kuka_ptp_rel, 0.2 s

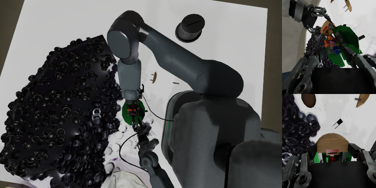R joints 37 71 -128 108 -112 26 1, 316 -172 169, 0 0 -100, -99 -13 0, 84. L joints 77 -46 13 -114 45 1 19, 272 -28 215, 41 -72 -56, -68 18 -72, 56. Camera 246 -89 1187, 2 -12 -99, -99 -16 0

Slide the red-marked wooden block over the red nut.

R: PTP_REL {A1 -0.37, A2 0.58, A3 0.79, A4 -0.03, A5 0.78, A6 0.83, A7 -0.34}
R: GRIP(43.2)
L: GRIP(55.8)
